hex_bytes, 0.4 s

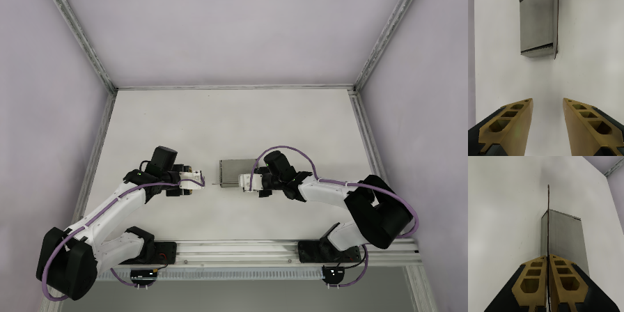R 49 886 389, -66 69 28, -5 -41 91, 1. L -158 846 381, 40 83 39, 3 41 -91, 43. Camera 955, 0 87 49, 100 0 0

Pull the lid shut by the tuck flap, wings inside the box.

7BA7A5857778806785FFF80080080080080080087A
